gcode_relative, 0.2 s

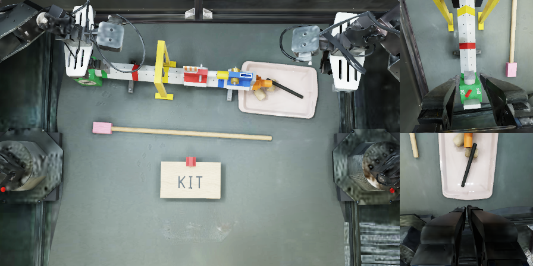R 214 -278 214, -2 7 -100, 100 -9 -2, 0. L 257 225 156, -2 -30 -95, -100 7 0, 35. Camera -1 4 897, 10 -1 -99, 0 -100 1

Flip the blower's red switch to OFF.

T2 G91 G1 X4.9 Y41.4 Z-18.2 A7.7 B-0.8 C1.3 S36.0
